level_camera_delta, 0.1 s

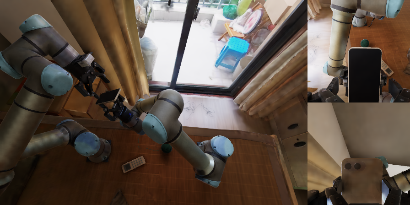R -221 604 343, -55 -80 23, -26 -10 -96, 72. L -213 546 351, 49 84 -22, -25 -10 -96, 88. Camera 1349, 2 88 47, 100 -2 0

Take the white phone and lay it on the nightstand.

R496493503501498504460 L505487495499498495500
